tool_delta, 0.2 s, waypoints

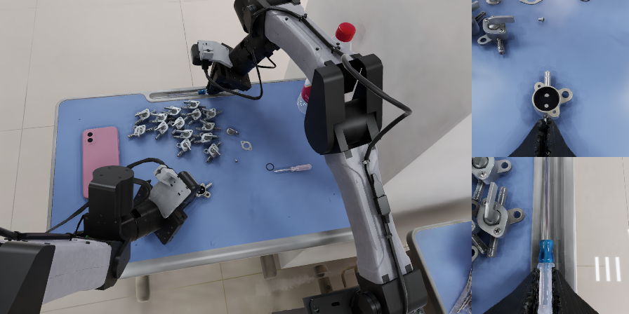R 0 617 484, -57 81 -12, -17 3 98, 11. L -36 620 217, 63 56 53, 65 -1 -76, 4. Camera 634, 8 89 45, 100 -9 0

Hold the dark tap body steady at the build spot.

R511501496500502498489 L500500500500500500496
